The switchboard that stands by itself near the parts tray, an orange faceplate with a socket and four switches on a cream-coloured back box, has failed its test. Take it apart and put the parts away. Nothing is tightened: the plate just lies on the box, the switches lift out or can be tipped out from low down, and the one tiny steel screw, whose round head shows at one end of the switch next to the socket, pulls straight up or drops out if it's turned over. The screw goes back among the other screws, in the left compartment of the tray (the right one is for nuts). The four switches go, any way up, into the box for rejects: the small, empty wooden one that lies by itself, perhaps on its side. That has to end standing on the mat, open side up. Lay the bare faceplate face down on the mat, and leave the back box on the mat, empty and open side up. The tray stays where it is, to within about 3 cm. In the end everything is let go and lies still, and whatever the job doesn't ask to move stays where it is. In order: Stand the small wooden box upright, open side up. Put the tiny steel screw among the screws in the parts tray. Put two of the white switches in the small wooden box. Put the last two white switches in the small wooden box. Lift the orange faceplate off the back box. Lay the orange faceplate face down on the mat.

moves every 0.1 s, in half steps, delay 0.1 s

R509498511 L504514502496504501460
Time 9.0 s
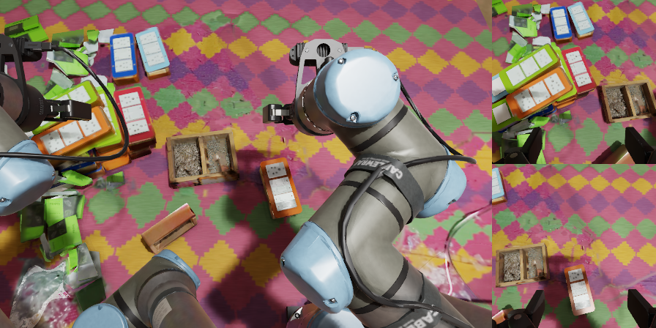C565 R531641340501588547600499500087 L419642340501589546600498502088

R519494523 L508528504491508502460
R544490554 L520570509480522504460
R563488578 L527598511472530507470
R585494601 L538634515462542507485
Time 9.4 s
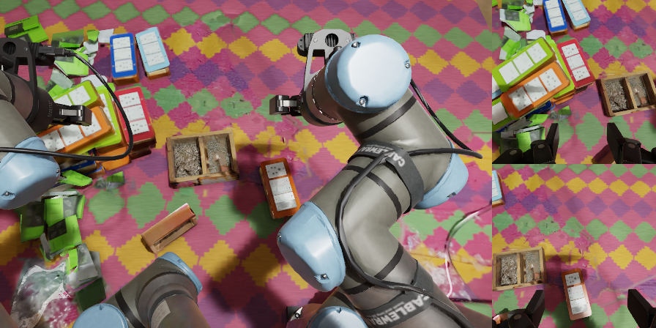C565 R536640346501588547600499501087 L421650340502592539600500495050

R590500607 L541644516459546510494
R594512612 L550650511456550510500
R592516610 L557644503457552514500
R586526603 L570632484463562525500
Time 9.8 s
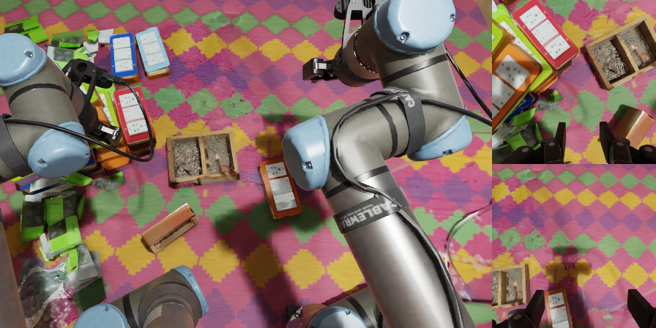C565 R552641365501588547600499500087 L429675343504599513594501466040

R580528595 L578620473469574535500
R557526567 L587604458476582540500
R539518545 L587594452477582542500
R515508519 L581578447483580542500
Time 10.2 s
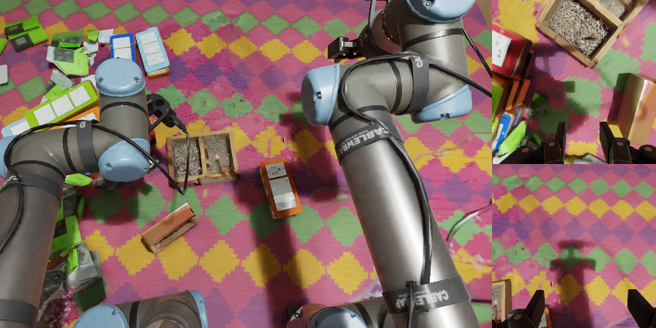C565 R565646380501588547600499500087 L443696337484599496568508427040

R508502509 L575566447487580544500
L570552446490582544500
L570546443491582546500
L564532443495582548500
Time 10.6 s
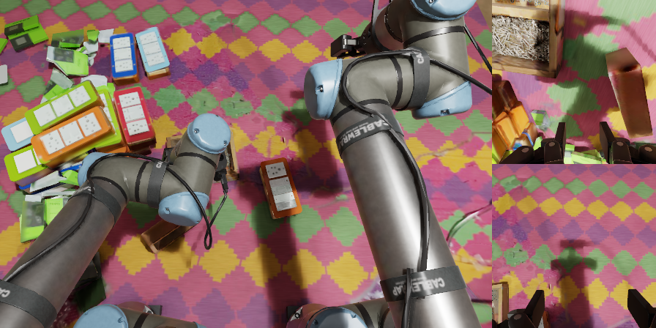C565 R566646382501588547600499500087 L457708327457590504520514403040

L563524444501580548500
L560514444504580549500
L559510442505580547500
L557506441509580549500
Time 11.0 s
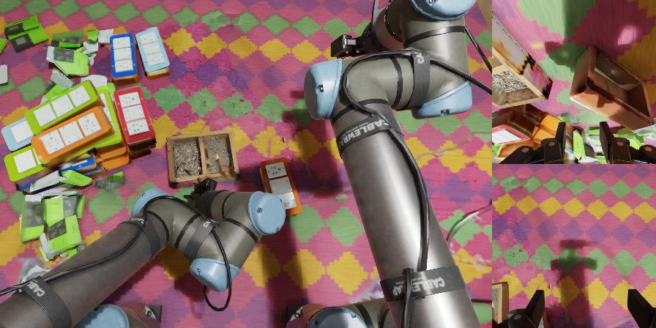C565 R566646382501588547600499500087 L468712317440574531466512407040

L556504439514580548500
L546516449513566538500
L537530460510552528500
L513570487504526515500
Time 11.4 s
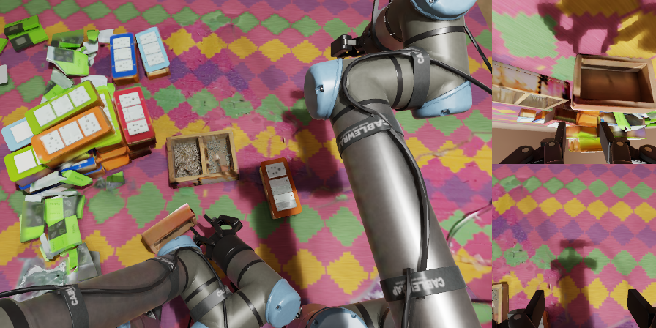C565 R566646382501588547600499500087 L478714307444554563426503432040

L498598504502510509500
L484590521
L481560524
L485524517
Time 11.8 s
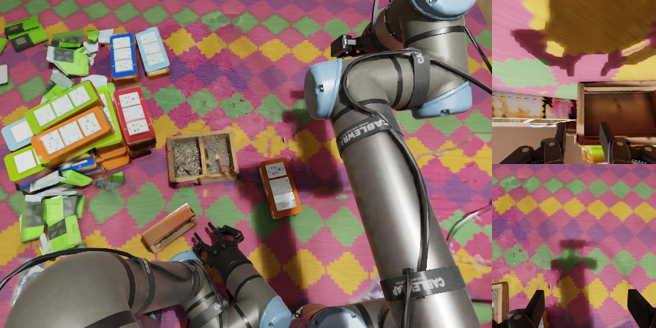C565 R566646382501588547600499500087 L478728308446550568421500438040

L492512506
hold
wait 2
L496506508
L490514516
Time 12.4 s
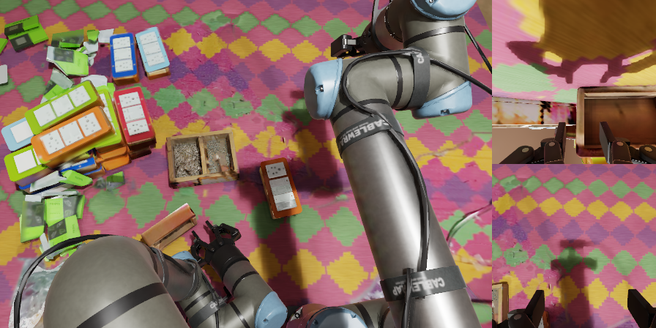C565 R566646382501588547600499500087 L476731309446550568421499438040

L479524528
L472528533
L469528535
L471526534
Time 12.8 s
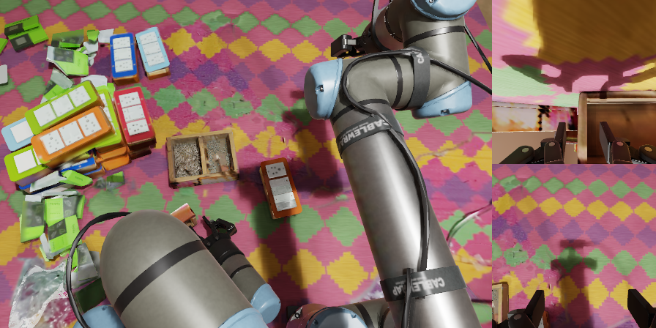C565 R566646382501588547600499500087 L473735314446550568421500438040

L477520526
L485516520
L494508508
L498504504
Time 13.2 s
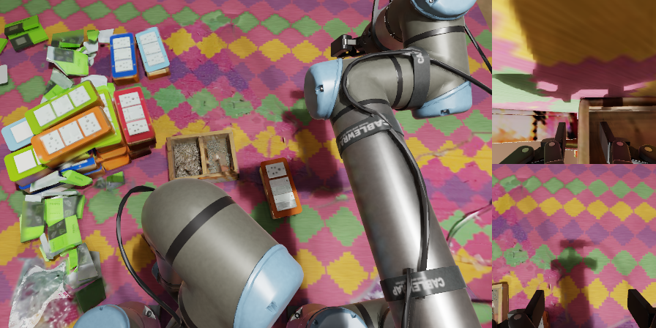C565 R566646382501588547600499500087 L469738319446550568421499438040

hold
hold
hold
L500500500500500497460
L500502500500500497460
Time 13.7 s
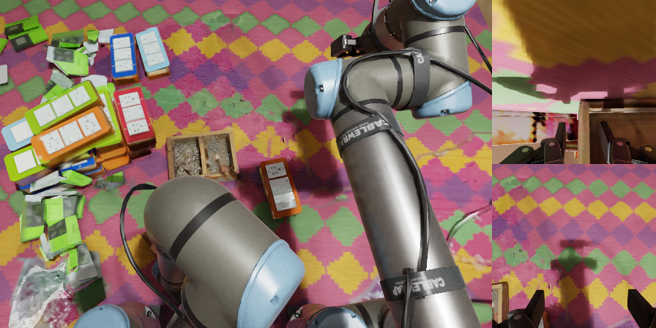C565 R566646382501588547600499500087 L469738319446550568421499438039

L500500500500500500463
L498500501498500501478
L500500500500500500488
L500500500502500499488
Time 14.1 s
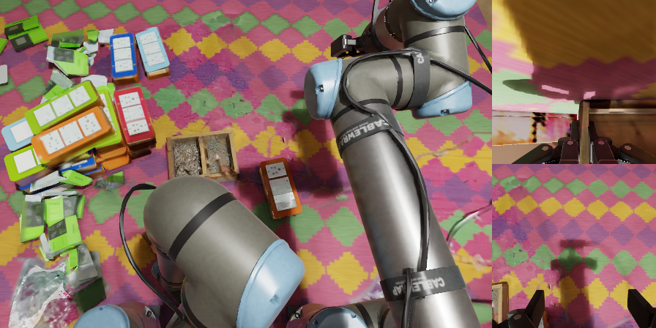C565 R566646382501588547600499500087 L469738319446550568421499438012

L500500500500500500489
hold
hold
L500488500
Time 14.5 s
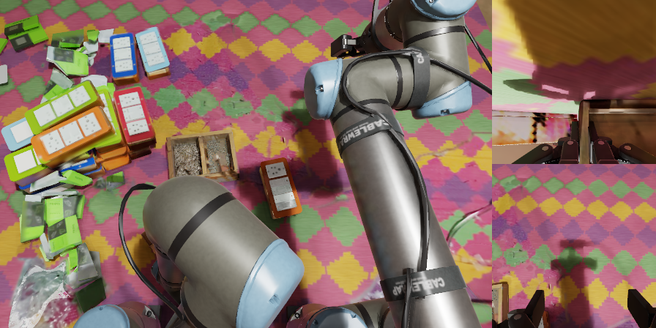C565 R566646382501588547600499500087 L469738319446550568421499438012

L500476500497500497490
L500474497479500484490
L502482496462500469490
L503484495447498458490
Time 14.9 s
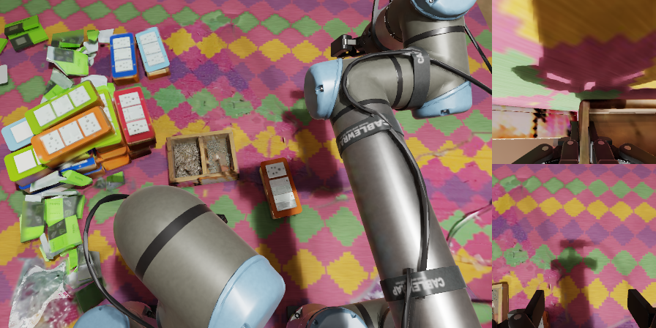C565 R566646382501588547600499500087 L469735319450558564421499438012

L506484495445498455490
L506484495442500454490
L506486495444500453490
L505492496442500454490
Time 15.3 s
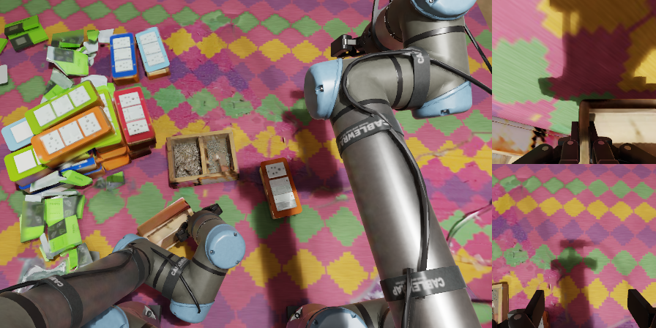C565 R566646382501588547600499500087 L470733317470588537421499438012

L503494497444500453490
L502500499442500454490
L502502499445500455490
L502506499442500454490
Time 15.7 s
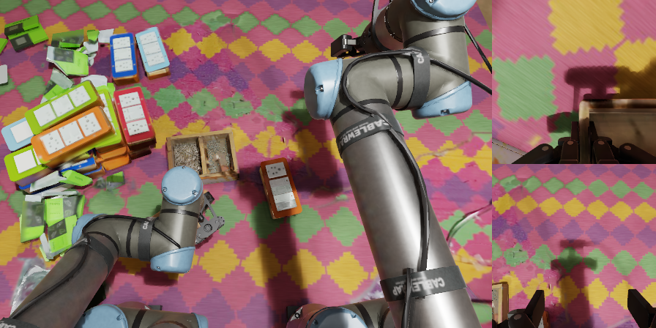C565 R566646382501588547600499500087 L470732317498600502421500438012

L502508499442500454490
L500508500447500458490
L502508499454500463490
L500520500474500477490
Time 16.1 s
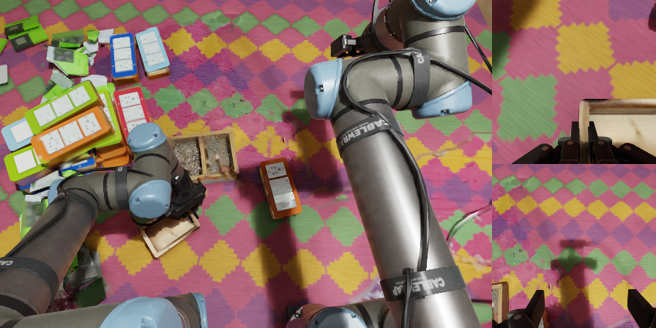C565 R566646382501588547600499500087 L471734316525592468421500438012

L500534503487500490490
L500534500
L499524498
L500510497
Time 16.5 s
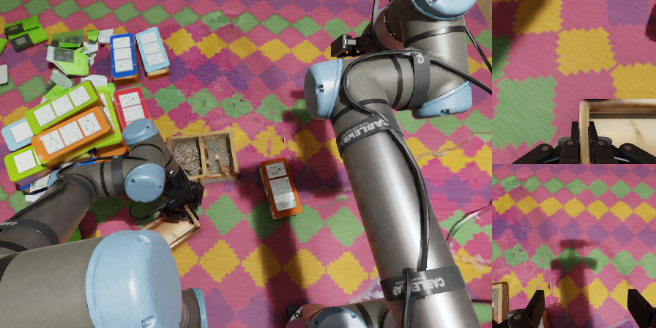C565 R566646382501588547600499500087 L471739317531586460421500438012

L500504500
hold
hold
L502500499500500500515
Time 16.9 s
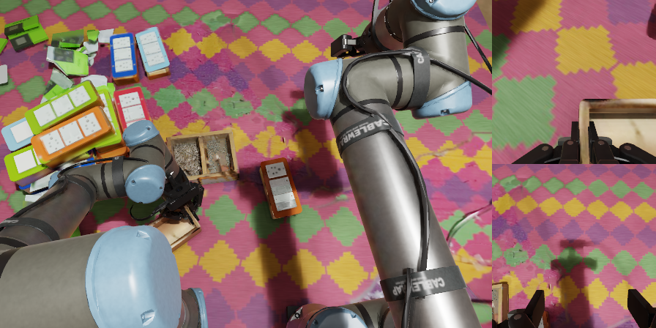C565 R566646382501588547600499500087 L470740317531586460421500438012

L502500499500500500515
L502500499500500500515
L500500500500500500506
L495484507
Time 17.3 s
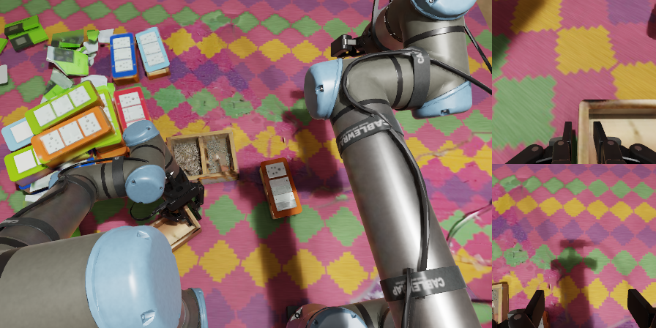C565 R566646382501588547600499500087 L471740317531586460421500438026

L490470513
L487440529
L488422539
L521424545506478511500
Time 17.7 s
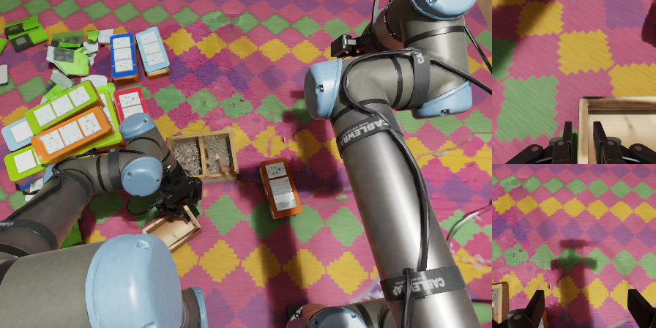C565 R566646382501588547600499500087 L469733319531586460421500438026

L555442543509458521500
L605462544511436530500
L627470549511430532500
L643480552512424534500
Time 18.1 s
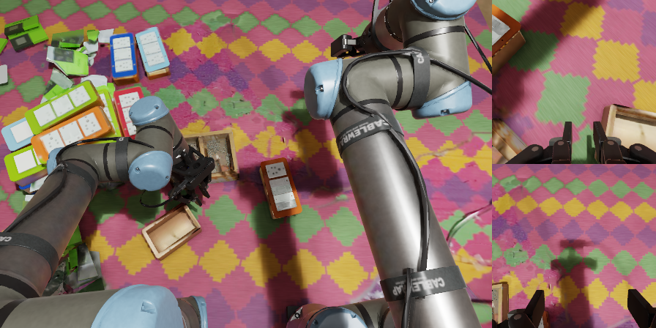C565 R566646382501588547600499500087 L481723328528592473441494419026

L643486552513424536500
L643496552513426536500
L643500552513426536500
L623508544510434531500
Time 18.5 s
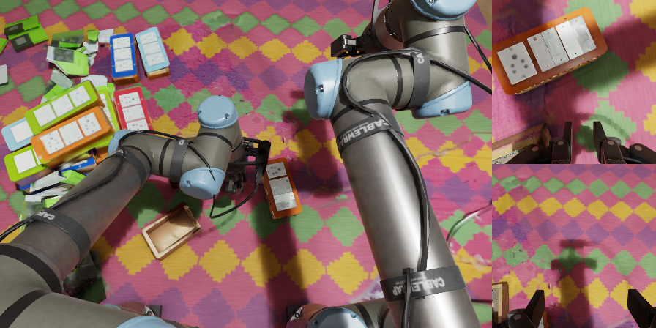C565 R566646382501588547600499500087 L507721337515598492487494401026

L606512538509444526500
L570512526507462518500
L548508518504476512500
L518504506501490504500
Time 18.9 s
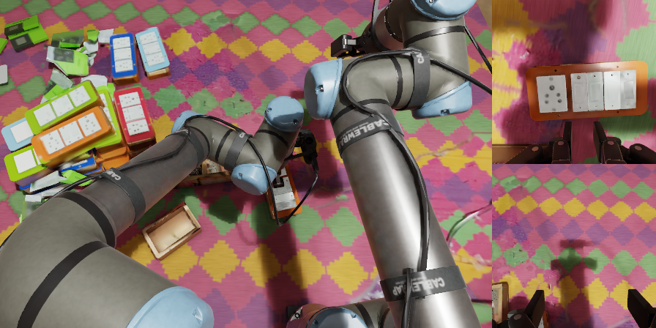C565 R566646382501588547600499500087 L524722343501600500520499402026

L508502504
hold
hold
L510508502500500500488
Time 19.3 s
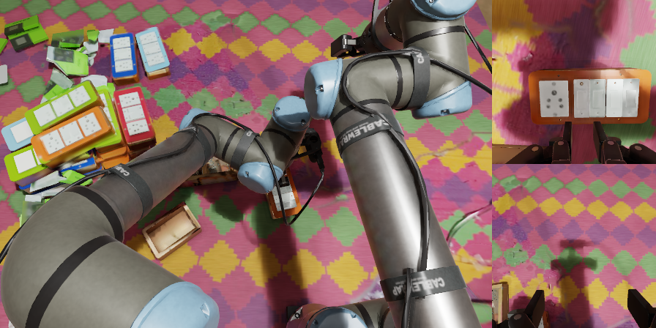C565 R566646382501588547600499500087 L526723344500600500523500403026

L522516505500500500488
L547530511500500500489
L563538514
L556544511
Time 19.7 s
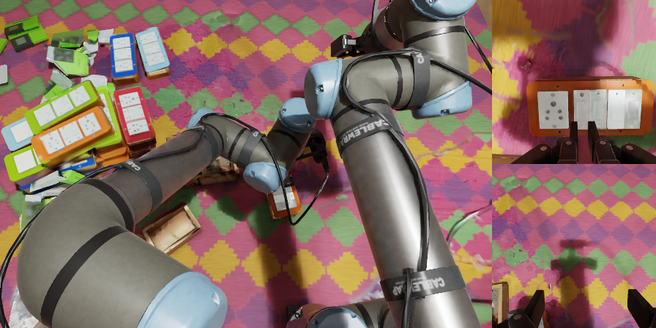C565 R566646382501588547600499500087 L531726345500600500523500403014

L539542507
L518534503
L510524502
L501516502
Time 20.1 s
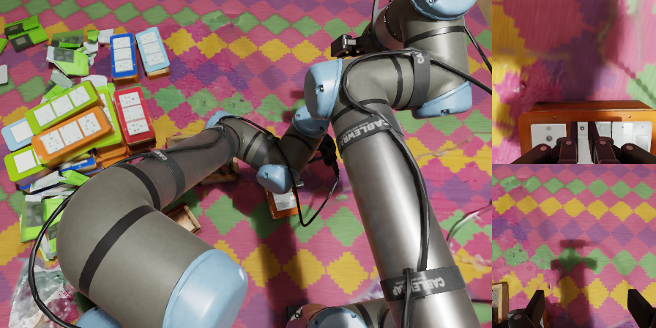C565 R566646382501588547600499500087 L537733346500600500523500403014

L499514498
L500508500
L500504500
L499504498
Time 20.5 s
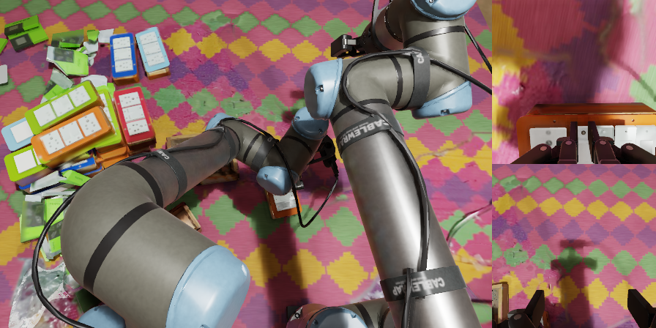C565 R566646382501588547600499500087 L538735347500600500523500403014

L499504498
L499504498
L499504498
L499504498
L499504498
L499504498
L499504498
L499504498
L499504498
L499504498
L499504498500500500486
L502504499500500500486
L499504498500500500486
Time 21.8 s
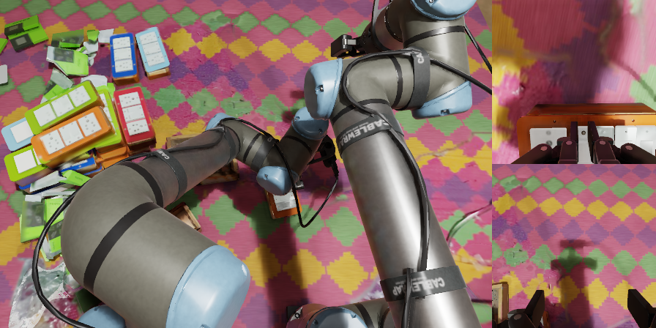C565 R566646382501588547600499500087 L538735347500600500523500403009

L497498497
L499488498
L497476497
L500458500
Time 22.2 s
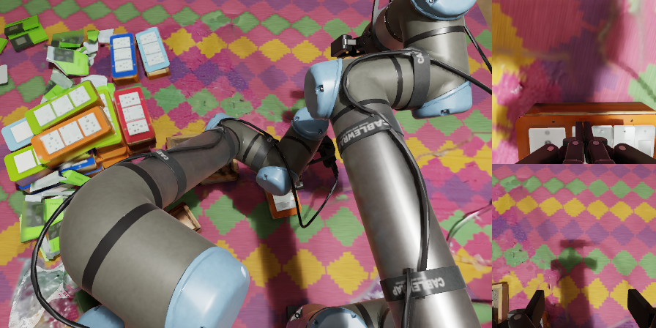C565 R566646382501588547600499500087 L537734346500600500523500403004

L501446502
L503442503
L501444502
L501464502
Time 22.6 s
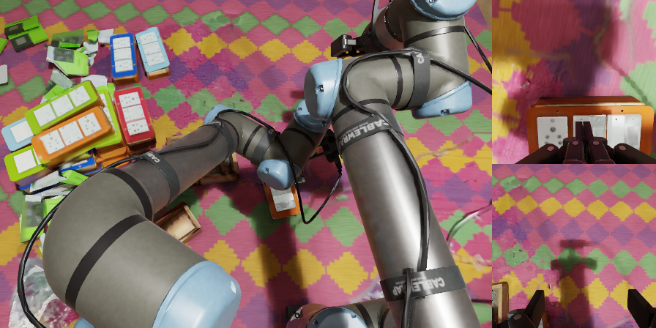C565 R566646382501588547600499500087 L537726346500600500523500403004

L500482500
L501496502
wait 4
L487496503500494500497
L472494507500490500497
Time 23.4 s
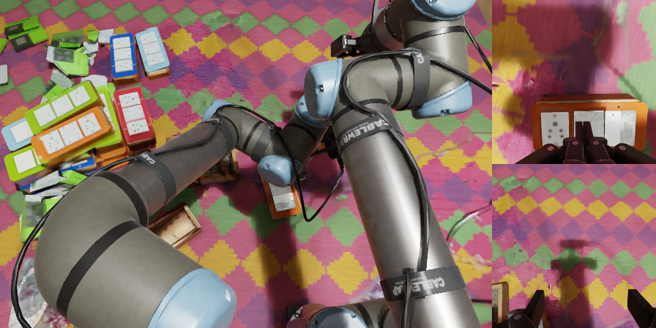C565 R566646382501588547600499500087 L537722346500600500523500403004

L432490514500480500497
L402486523500472500497
L370486531500462500497
L360488534500458500497
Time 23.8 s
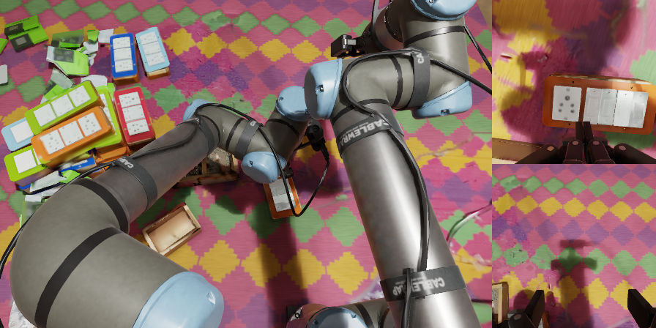C565 R566646382501588547600499500087 L525720349500600500535500406004

L352496533498456501497
L352498533500456500497
L350504534500456500497
L350506534500456500497
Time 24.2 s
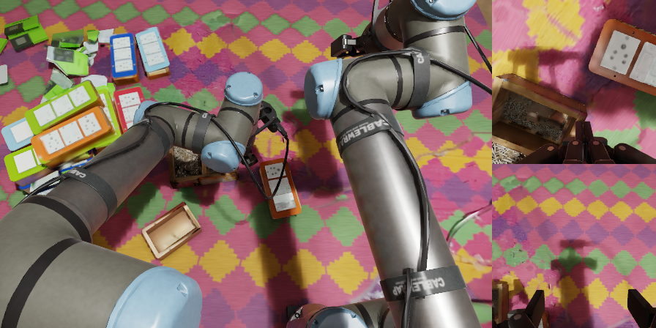C565 R566646382501588547600499500087 L499719355500600500559500419004

L353514535500456500497
L356520532500456500497
L382532526500462500497
L408538520500468500497
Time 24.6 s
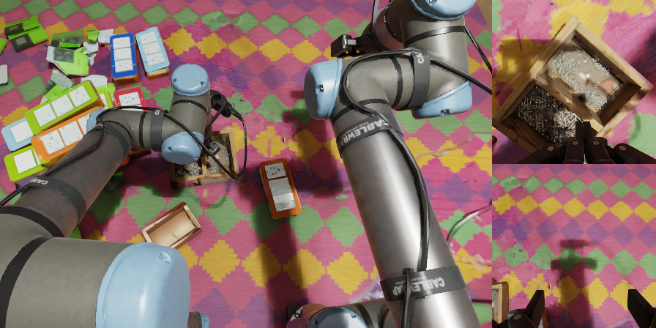C565 R566646382501588547600499500087 L472721361500600500579500438004

L448552512500482500497
L465558505500492500497
L486556501
L492550499
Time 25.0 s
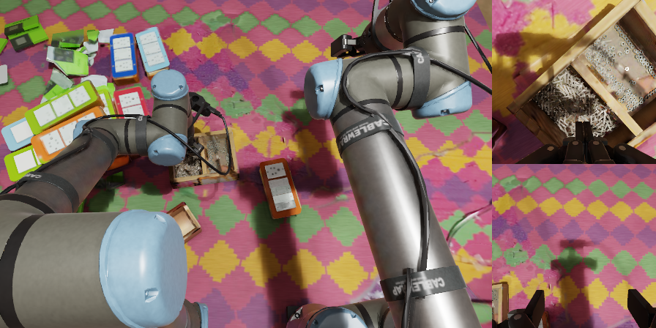C565 R566646382501588547600499500087 L463730364500600501585500447004

L497530500
L499516498
hold
hold
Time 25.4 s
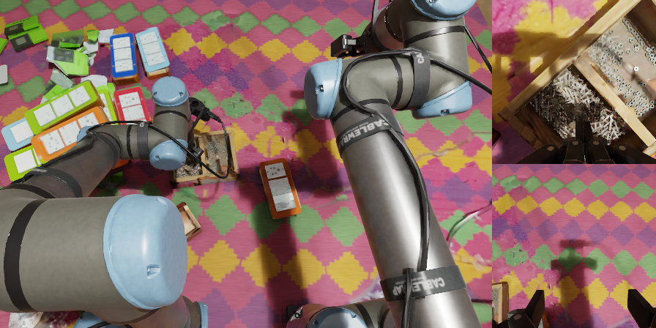C565 R566646382501588547600499500087 L462735364500600500585500447004

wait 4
L500484500500500500540
L502468499500500500540
L528442490500492500540
L555430481500482500540
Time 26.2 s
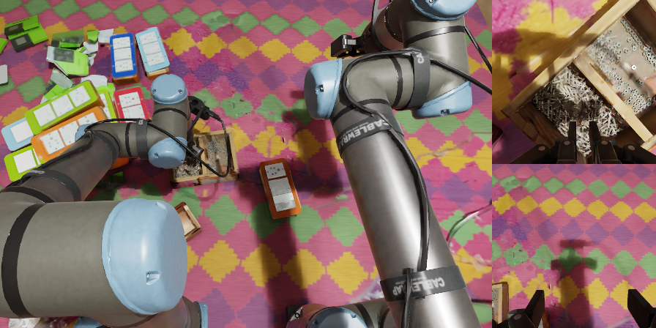C565 R566646382501588547600499500087 L462732363500600500585500448023

L600440468500468500540
L624460459500460500528
L641482452500456500516
L640488450502456499500
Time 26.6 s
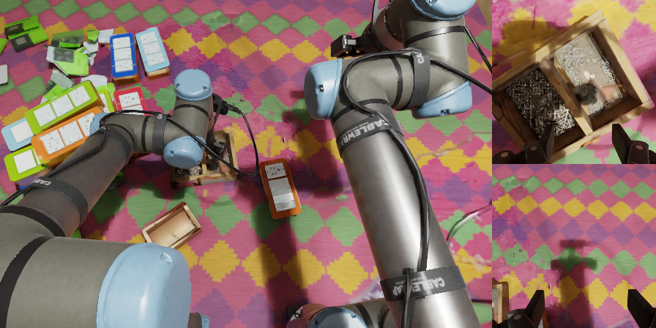C565 R566646382501588547600499500087 L480723357500600499594500466067

L643496451502456499500
L642502449500456500500
L641506452500456500500
L640510450500456500500
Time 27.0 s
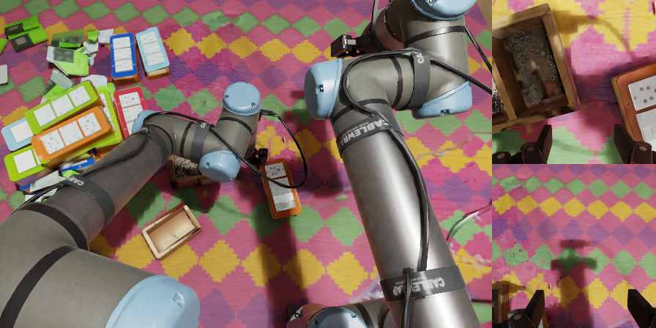C565 R566646382501588547600499500087 L505722349500600500600500493069

L630516454500460500500
L618518458500464500500
L583516472500474500500
L557510482500482500500
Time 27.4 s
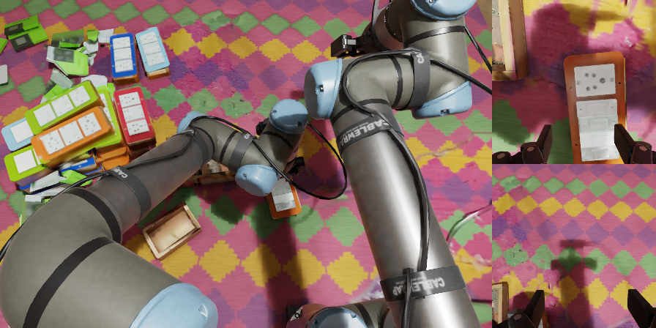C565 R566646382501588547600499500087 L527725341500600500598500517069

L525504493500492500500
L512500496
hold
hold
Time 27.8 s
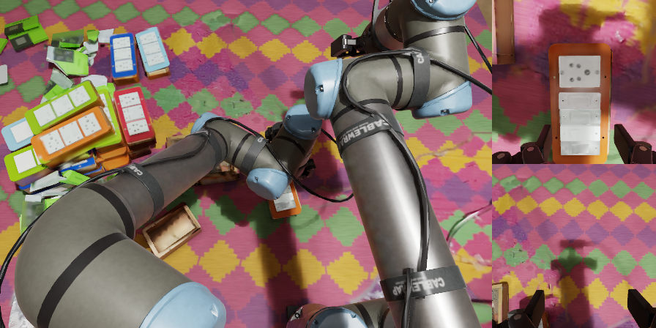C565 R566646382501588547600499500087 L532726339500600500597500523069

L500512503
L496526508
L494544512
L492552512
L495544507
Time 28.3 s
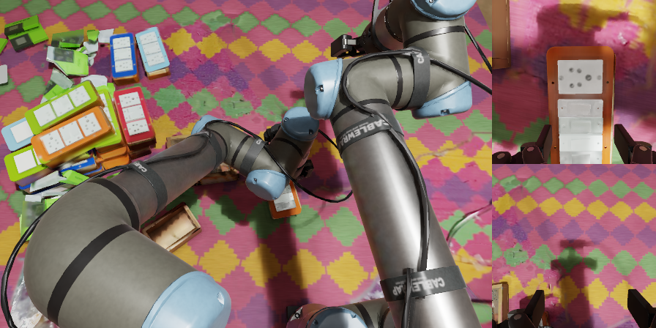C565 R566646382501588547600499500087 L532731341500600500597500523069

L497530503
L500518500
L500516500
L500510500
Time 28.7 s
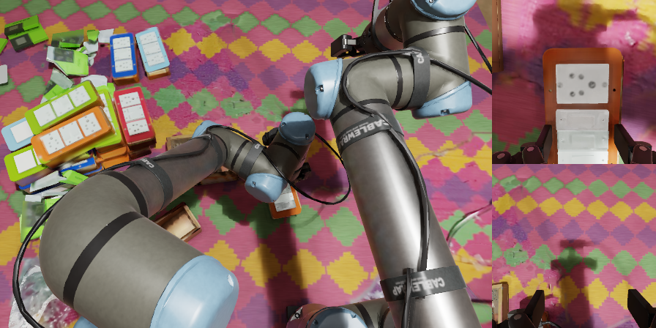C565 R566646382501588547600499500087 L531736342500600500597500523069

L499504498
hold
hold
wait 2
L500500500500500500466
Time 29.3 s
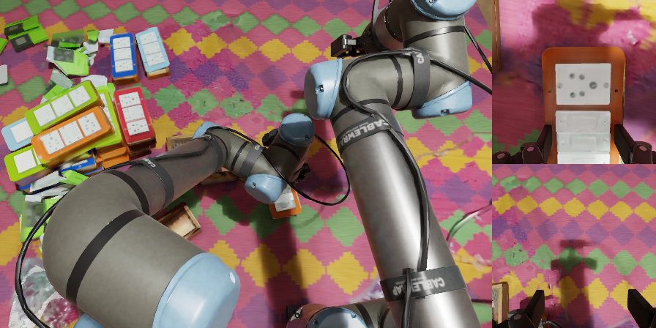C565 R566646382501588547600499500087 L531737341500600500597500523069

L500500503500500500466
L501500502500500500468
L500500500500500500479
L502494499500500500479
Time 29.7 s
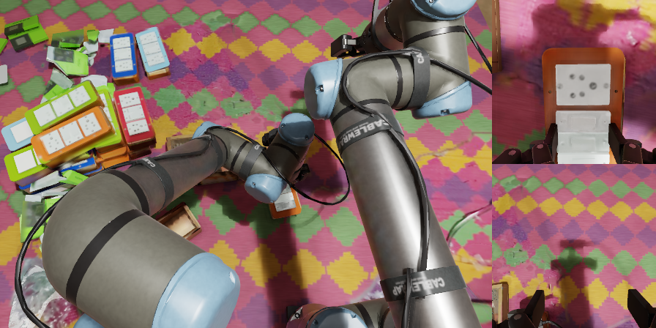C565 R566646382501588547600499500087 L531737342500600500597500523056

L500486500500500500479
L500476500
L501472502
L501458502
L501446502
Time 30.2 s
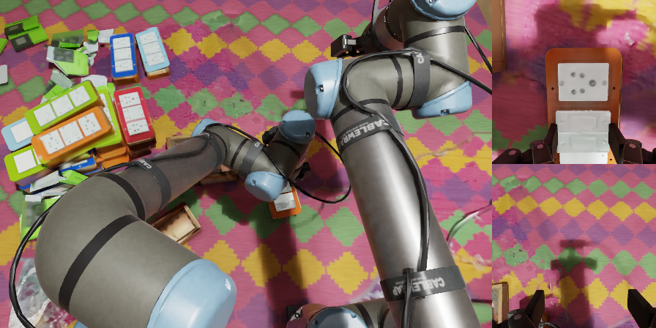C565 R566646382501588547600499500087 L531733341500600500597501523056

L501446502
L501458502
L501478502
L501488502
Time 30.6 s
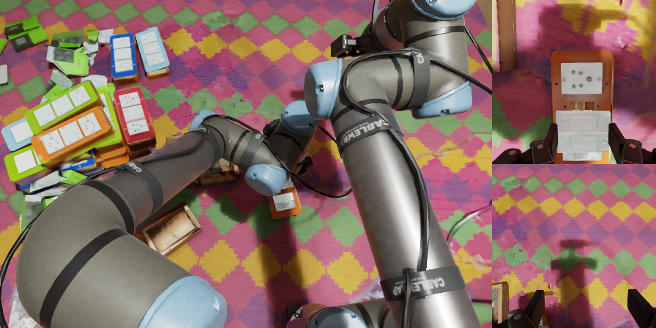C565 R566646382501588547600499500087 L531725341500600500597500523056

L502498499
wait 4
L488498494498506501490
L477496491498512501490
L443490477494526502490
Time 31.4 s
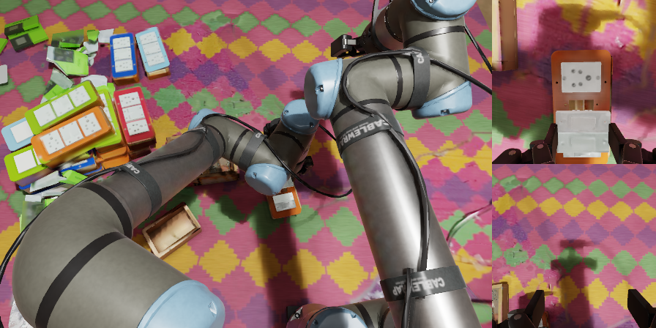C565 R566646382501588547600499500087 L530724341500600500598501521056

L418486469490534503490
L385486454485548504490
L372488447484554505490
L360492441484560505490
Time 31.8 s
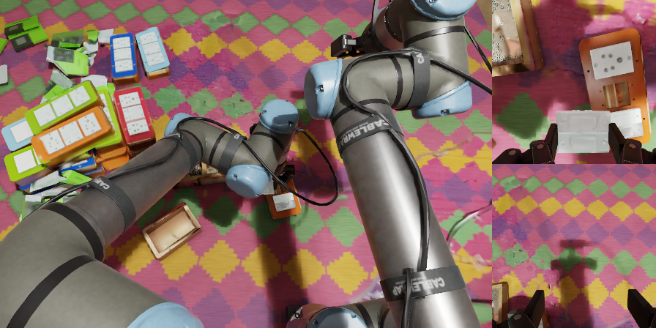C565 R566646382501588547600499500087 L515722335497600493600503498056

L359494444485560507490
L359500444484560505490
L359504444484560505490
L360510441484560505490
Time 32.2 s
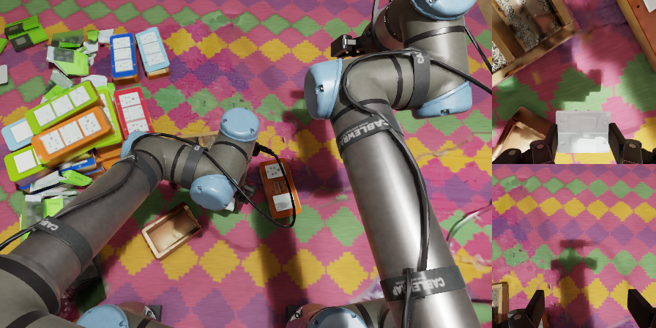C565 R566646382501588547600499500087 L490721324489598486592505460056

L360514441484560505490
L376518449485554504490
L391518457488546504490
L425514471493532503490
